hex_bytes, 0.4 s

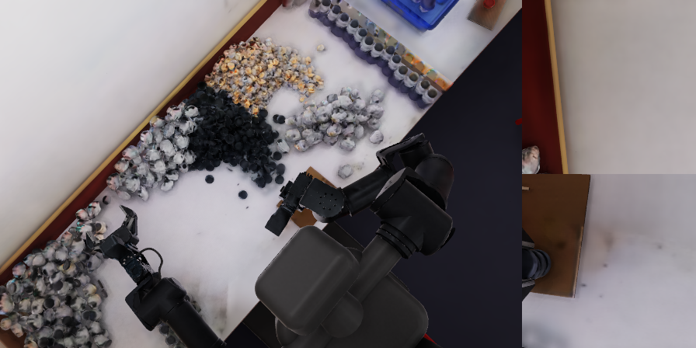R 95 1388 147, 0 100 0, -83 0 56, 27. L -446 1265 89, -63 24 74, 77 3 64, 107. Camera 1433, 0 99 16, 100 0 0

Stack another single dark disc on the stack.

8068067EE7EB8097F89C2800800800800800800000
